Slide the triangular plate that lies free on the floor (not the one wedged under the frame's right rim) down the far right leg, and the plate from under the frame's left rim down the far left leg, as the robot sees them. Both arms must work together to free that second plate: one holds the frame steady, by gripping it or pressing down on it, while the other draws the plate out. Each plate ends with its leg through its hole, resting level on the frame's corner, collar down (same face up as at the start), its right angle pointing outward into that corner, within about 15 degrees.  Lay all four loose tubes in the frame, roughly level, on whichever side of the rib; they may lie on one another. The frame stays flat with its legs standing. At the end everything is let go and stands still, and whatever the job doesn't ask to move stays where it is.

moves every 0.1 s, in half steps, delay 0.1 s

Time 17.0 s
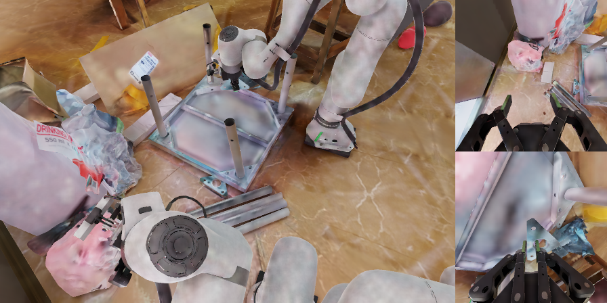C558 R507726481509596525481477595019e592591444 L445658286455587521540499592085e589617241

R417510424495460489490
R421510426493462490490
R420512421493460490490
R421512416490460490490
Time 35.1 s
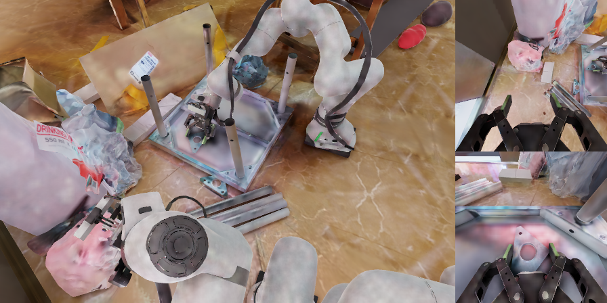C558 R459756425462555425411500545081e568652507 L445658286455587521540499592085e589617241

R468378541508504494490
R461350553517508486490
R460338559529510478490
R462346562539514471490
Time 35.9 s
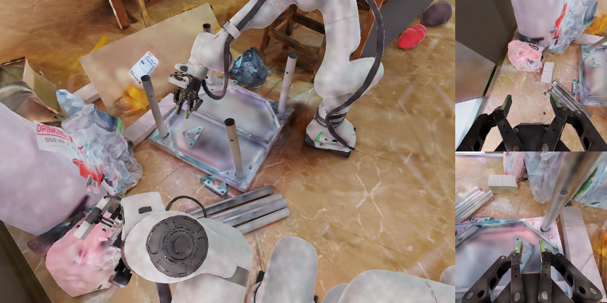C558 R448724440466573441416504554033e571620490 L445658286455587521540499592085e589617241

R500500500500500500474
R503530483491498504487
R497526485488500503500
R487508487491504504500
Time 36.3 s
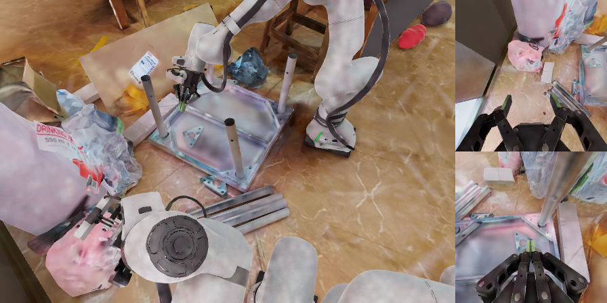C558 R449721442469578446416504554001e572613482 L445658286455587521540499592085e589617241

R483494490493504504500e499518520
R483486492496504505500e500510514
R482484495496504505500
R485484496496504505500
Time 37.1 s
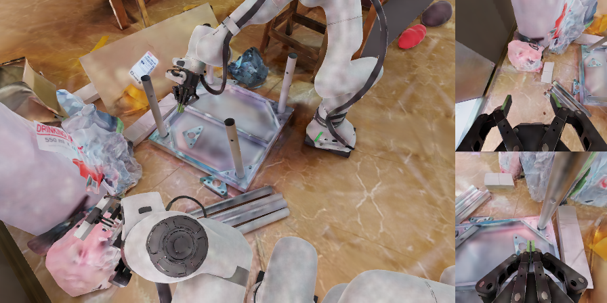C558 R447721441466575443416503555001e571616485 L445658286455587521540499592085e589617241

hold
hold
hold
hold
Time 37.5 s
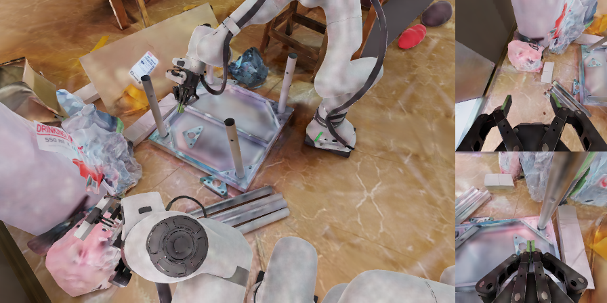C558 R447721441466575443417504555001e571616486 L445658286455587521540499592085e589617241

hold
R508508483497498499540
R515514468491498501540
R524526443486494505540
R530536424481492508540
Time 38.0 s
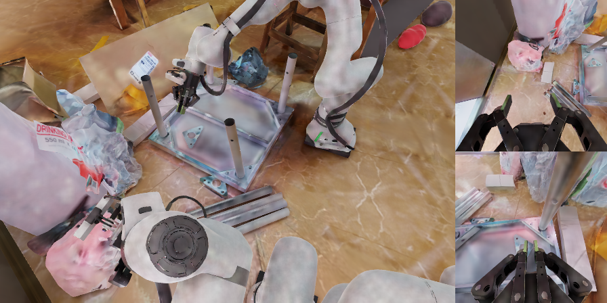C558 R447722439466574442416504554019e571617487 L445658286455587521540499592085e589617241

R532538423480490509540
R532540418482488512540
R529540418484486516538
R527540414488486518526
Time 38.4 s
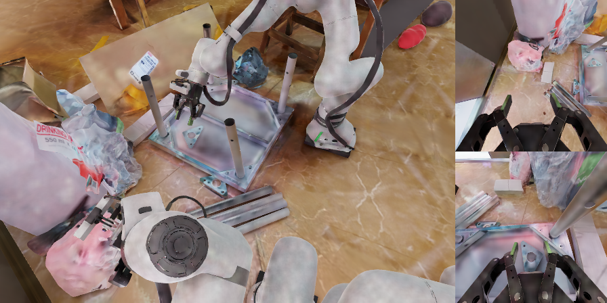C558 R451727428467568435414506550066e569623492 L445658286455587521540499592085e589617241

R518554452484484518515
R509570489479482519500
R502568513481484518500
R494568533480488513500
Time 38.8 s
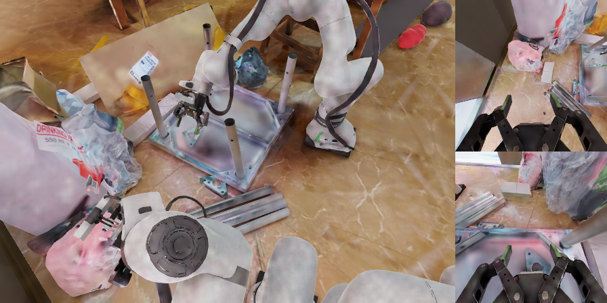C558 R453734421466561428410501544086e568633498 L445658286455587521540499592085e589617241

R494560533482490510500
R494552531486490507500
R495544525489490505500
R500536517493490504500
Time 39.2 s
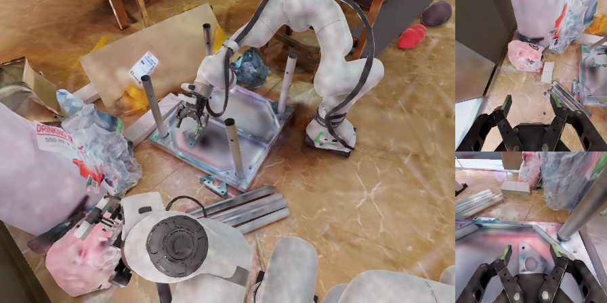C558 R452742427465554423409500542086e568646505 L445658286455587521540499592085e589617241

R503526508495492503500
R507524503497492502500
R511524498498492501500
R512528497498492501500
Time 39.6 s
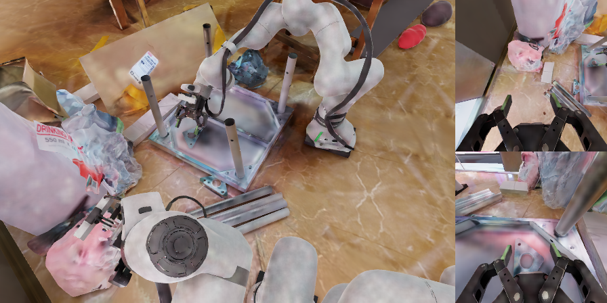C558 R450745429465551421409500541086e568651507 L445658286455587521540499592085e589617241

R511530495498492501500
R511532495498492501500
R508534494500492500500
R507528493501492502500
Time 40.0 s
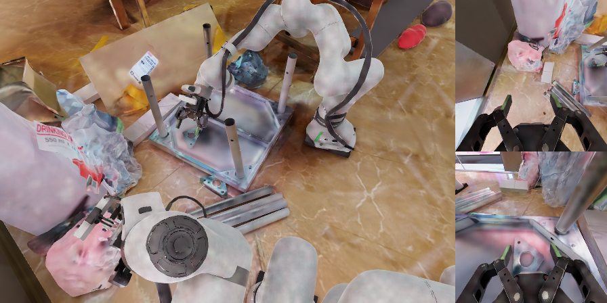C558 R450747430465550421409501541086e568653507 L445658286455587521540499592085e589617241

R509522492501492502500
R508518490501492502500
R508516490501492502500
R508516490502492499500
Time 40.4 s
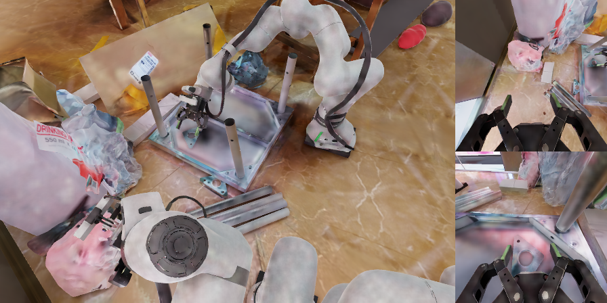C558 R450749430465550421409500541086e568654507 L445658286455587521540499592085e589617241

R509516489502492499500
R506514491502494499500
R504510495
R503504498
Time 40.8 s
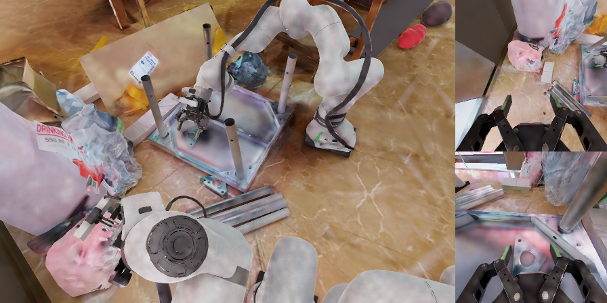C558 R451750429467550420408500538086e567654507 L445658286455587521540499592085e589617241

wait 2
R502498503
R501498502
R501498502
R501496502
R503496501
R503496501
R503496501
hold
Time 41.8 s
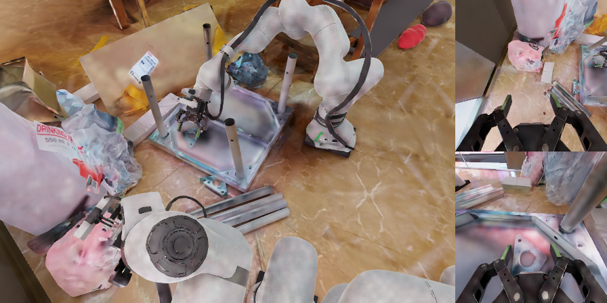C558 R451751429468551420407500538086e566654506 L445658286455587521540499592085e589617241

hold
hold
hold
hold
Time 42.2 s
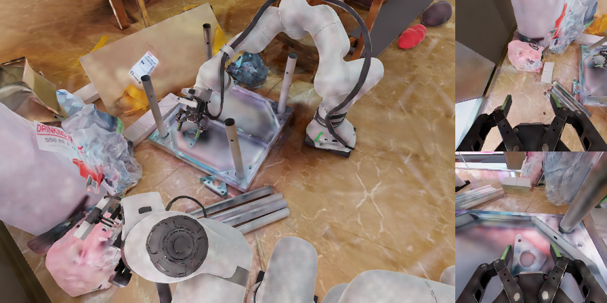C558 R451751429468550420407500538086e566654506 L445658286455587521540499592085e589617241

hold
hold
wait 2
R504506499
R506512498
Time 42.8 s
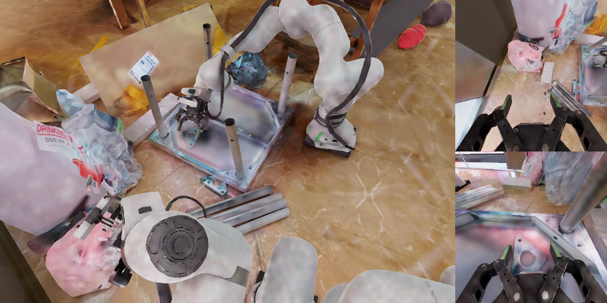C558 R451751429468551420407500538086e566654506 L445658286455587521540499592085e589617241

R506516501
R506520501
R503520501
R500518500
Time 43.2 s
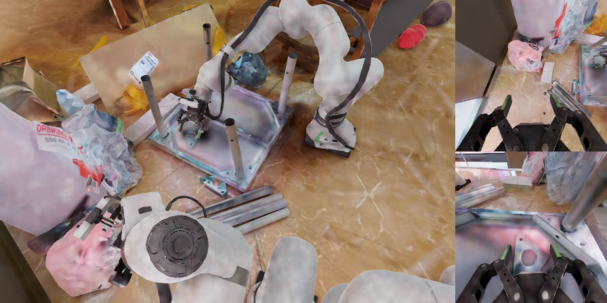C558 R452752429468551420407501537086e566654506 L445658286455587521540499592085e589617241

R499518498
R496518498
R495518496
R494518495
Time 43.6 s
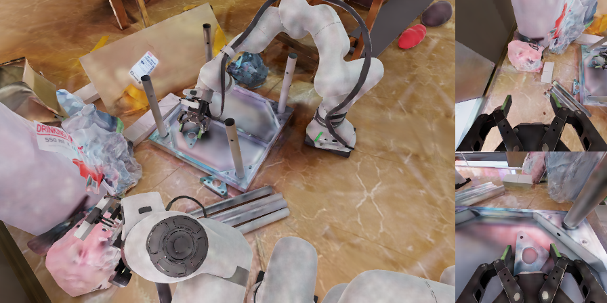C558 R453753430469551420407501537086e566654506 L445658286455587521540499592085e589617241

R494516495
R493514493
R491514494
R490512492
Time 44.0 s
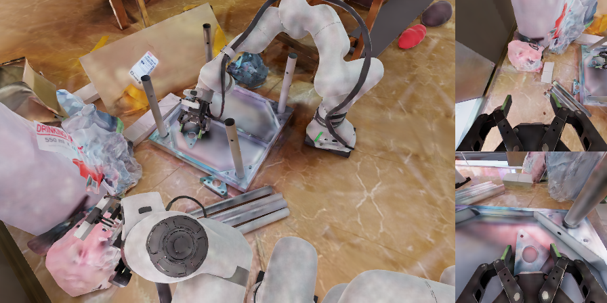C558 R454754430469552420407501537086e566654507 L445658286455587521540499592085e589617241

R490512492
R490512492
R489510495
R490508500
R489504502
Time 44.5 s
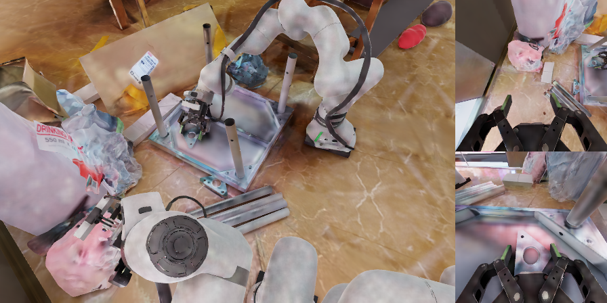C558 R454755429468551420407501537086e566656507 L445658286455587521540499592085e589617241

R491502504
R493500504
R497500502
hold
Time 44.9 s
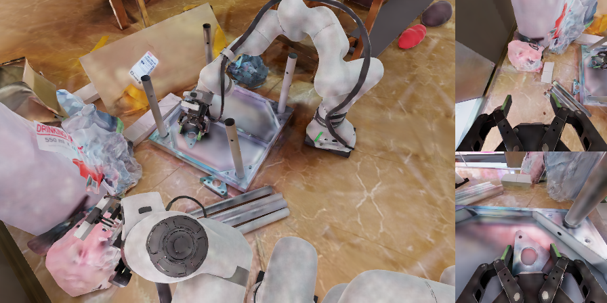C558 R452755429467550420408500538086e566657507 L445658286455587521540499592085e589617241

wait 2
R503502501
R503504501
R501506502
R500506500
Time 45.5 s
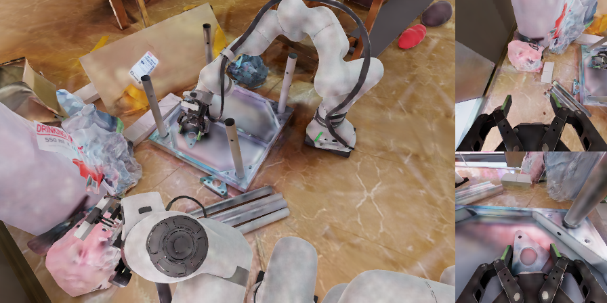C558 R452756429467550420407500538086e566657507 L445658286455587521540499592085e589617241

R500508500
R499508498
R499508498
R500500500
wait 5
R500498500500500500494
R500498500500500500494
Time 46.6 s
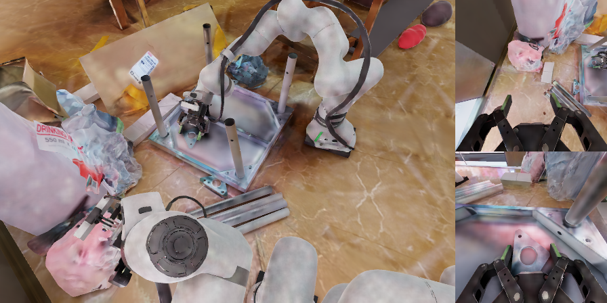C558 R452756429468551420407500538086e565657507 L445658286455587521540499592085e589617241

R500498500500500500490
R501500502500500500495
R501500502500500500495
R501500502500500500495
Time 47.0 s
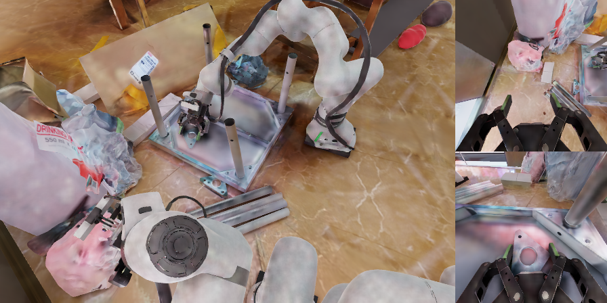C558 R452756429468551420407500537081e565657507 L445658286455587521540499592085e589617241

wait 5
R501500502500500500460
hold
hold
hold
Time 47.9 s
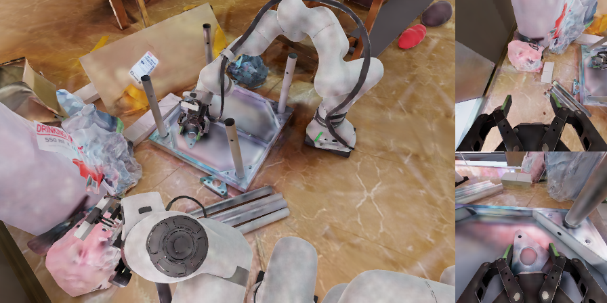C558 R452756429468551420407500538081e566657507 L445658286455587521540499592085e589617241

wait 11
R502492499
R502482499
R502470499
R501460497
R501452494
R504446492
R510454490
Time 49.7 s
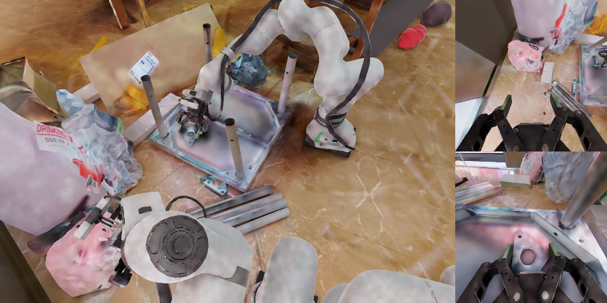C558 R451753430466550420408499538081e566657507 L445658286455587521540499592085e589617241

R515464490
R518472490
R518478490501498494490
R517478489
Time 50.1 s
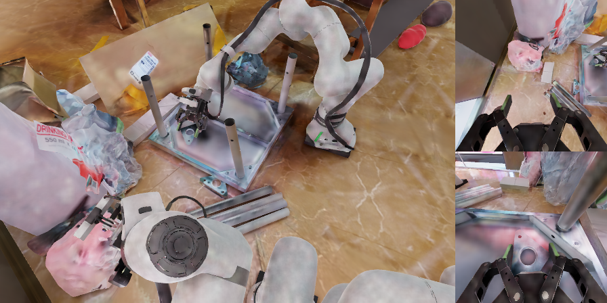C558 R450751430466550420408498539081e567656507 L445658286455587521540499592085e589617241

R515480490
R511484495
R506490498
R501496502
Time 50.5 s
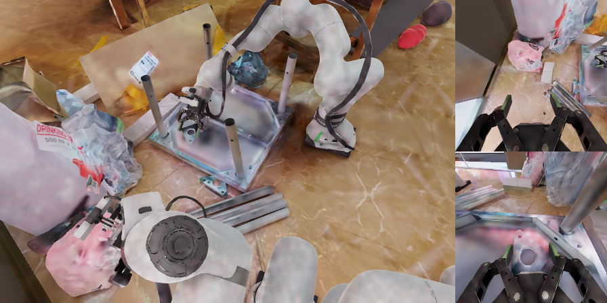C558 R452749429468551420407500537081e568653507 L445658286455587521540499592085e589617241

hold
R496502501
R494502499
R494502499
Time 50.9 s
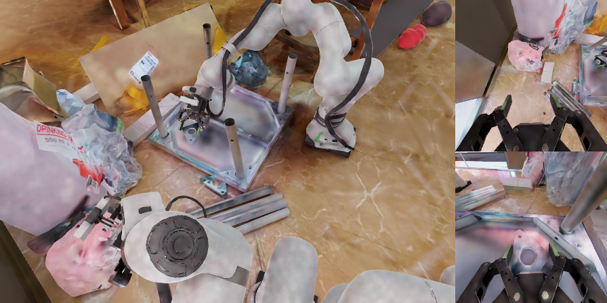C558 R453748429468552421407501538081e568651507 L445658286455587521540499592085e589617241

R494502499
R496502498
R496502498
R496502498
R496502498
R496502498
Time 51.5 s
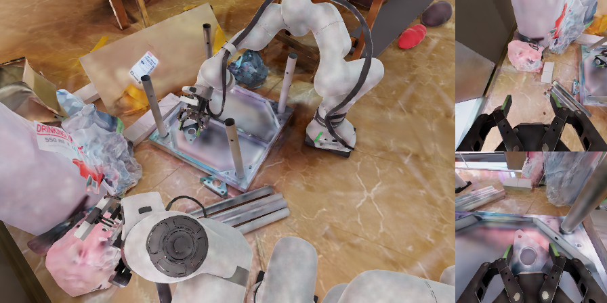C558 R453748429468551421407501538081e568651507 L445658286455587521540499592085e589617241

R496502498
R494502499
R496502501
R496502501
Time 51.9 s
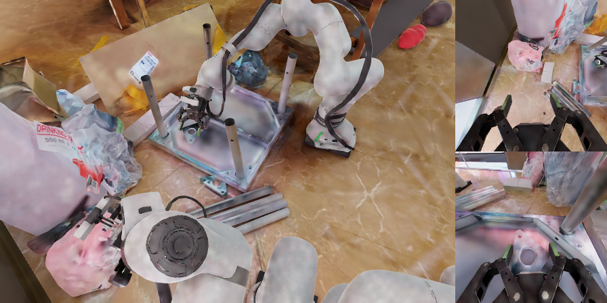C558 R453748429468551420407500538081e568651507 L445658286455587521540499592085e589617241

R494502502
R495500503
R495500503
hold
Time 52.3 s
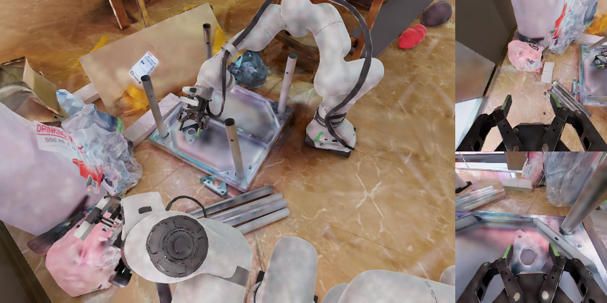C558 R453748429468551420407500538081e568652507 L445658286455587521540499592085e589617241

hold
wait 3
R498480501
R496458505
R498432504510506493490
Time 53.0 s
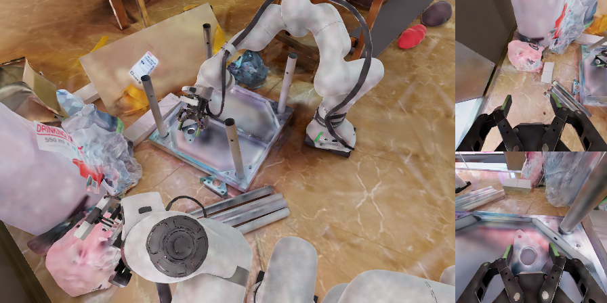C558 R452748429467551420408500538081e568651507 L445658286455587521540499592085e589617241

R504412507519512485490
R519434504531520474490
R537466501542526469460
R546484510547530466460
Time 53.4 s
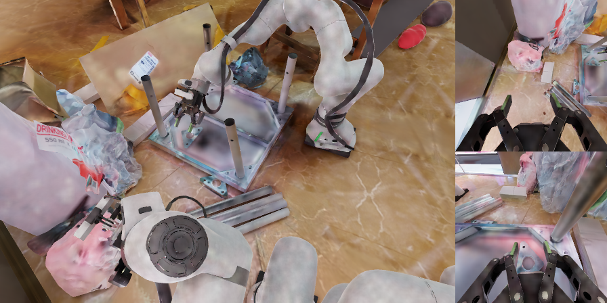C558 R448737429464554423410502543053e568643503 L445658286455587521540499592085e589617241

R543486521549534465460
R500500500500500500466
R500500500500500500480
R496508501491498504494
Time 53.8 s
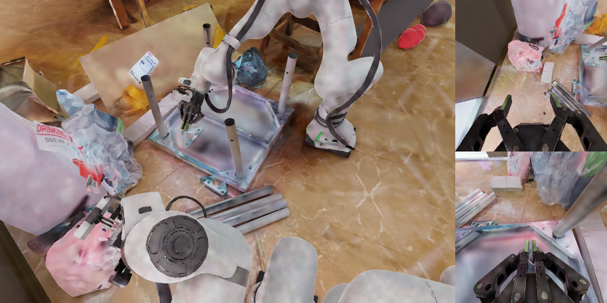C558 R451734427464568435415505552004e566628494 L445658286455587521540499592085e589617241

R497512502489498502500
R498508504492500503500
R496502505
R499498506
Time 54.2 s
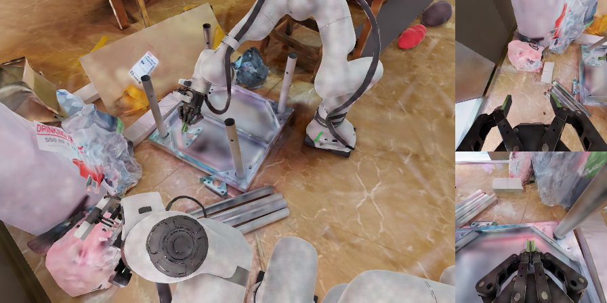C558 R451736426464565433414506551001e566631495 L445658286455587521540499592085e589617241

R499494506
R501494504
R502496503
R504498502
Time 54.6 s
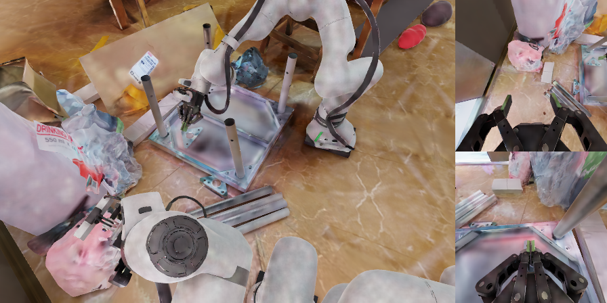C558 R450735427463564433414505551001e566631496 L445658286455587521540499592085e589617241

R504500499
R504500499
R505500497
R503500498
R504502499
R504502499
R503502501
R502514503498500501540
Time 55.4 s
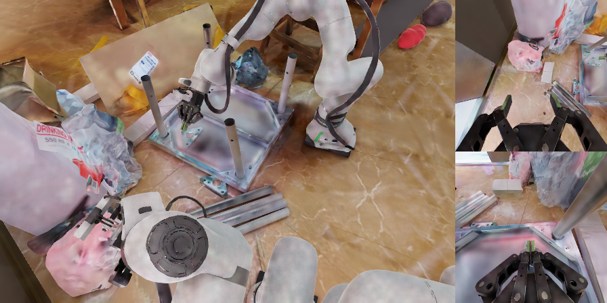C558 R450735427464564432414505551001e567631496 L445658286455587521540499592085e589617241

R503528508496500505540
R502540511495500506540
R501550512493502507540
R496554512494502509540
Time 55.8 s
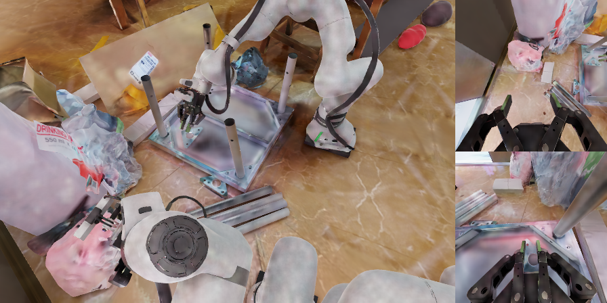C558 R451737428463563431414505550030e567634498 L445658286455587521540499592085e589617241

R493556512494504509540
R490542510496504508538
R487538509496504508527
R485534510498502508515
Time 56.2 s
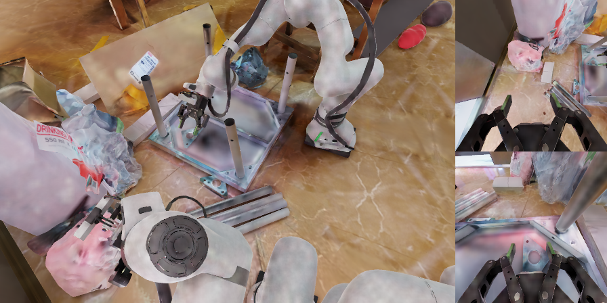C558 R452743429461559429414504550077e568641502 L445658286455587521540499592085e589617241

R485534513500502507500
R485530510502502506500
R485530510501504504500
R485530510501504504500
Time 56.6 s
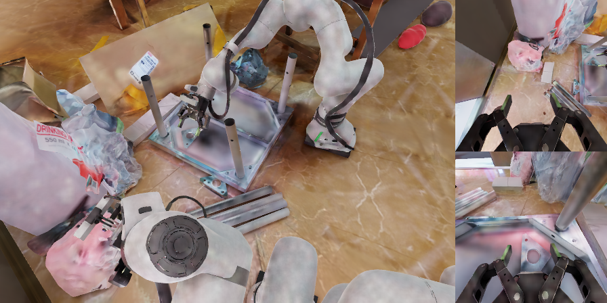C558 R452746429460556428414503550086e568646505 L445658286455587521540499592085e589617241

R486532512501502504500
R488534511502502506500
R488532511
R488526508
